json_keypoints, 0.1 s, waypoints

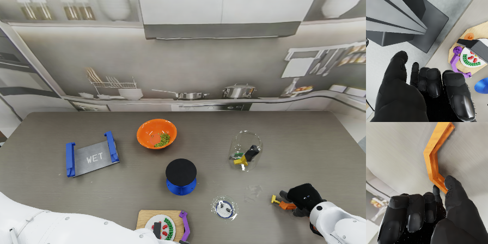R 405 -397 17, 0 0 -100, -100 0 0, 22, tips -19 -133 175, -19 -172 175, -13 -137 112, 1 -131 102, 13 -132 90. L 152 -49 98, -68 -6 -73, 67 -45 -59, 30, tips -1 131 183, -3 176 182, 2 139 117, 13 138 106, 27 128 86. Camera 118 -33 696, 71 2 -70, 2 -100 -1
{"right": {"points": [404.8, -397.1, 136.5, 425.8, -397.2, 16.6, 384.2, -397.3, 16.5], "thumb": [-18.5, -133.4, 175.3], "index": [-19.5, -172.1, 174.6], "middle": [-13.0, -136.7, 112.2], "ring": [1.4, -130.9, 102.3], "little": [12.8, -132.0, 90.2]}, "left": {"points": [233.3, -41.6, 185.3, 168.3, -60.2, 83.1, 134.9, -37.5, 112.3], "thumb": [-0.7, 131.2, 183.0], "index": [-3.2, 176.0, 181.7], "middle": [2.1, 139.2, 117.1], "ring": [13.1, 137.9, 106.5], "little": [26.8, 128.3, 86.4]}}

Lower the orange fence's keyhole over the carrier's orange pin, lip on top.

{"right": {"points": [406.4, -390.8, 130.2, 415.6, -391.1, 10.1, 395.6, -391.2, 10.3], "thumb": [-14.7, -137.0, 173.5], "index": [-15.6, -164.7, 170.7], "ring": [1.5, -130.9, 102.4]}, "left": {"points": [234.9, -40.7, 184.3, 169.5, -60.3, 82.3, 135.4, -36.9, 112.6], "thumb": [-0.2, 131.4, 182.9], "index": [-2.9, 175.5, 181.5]}}
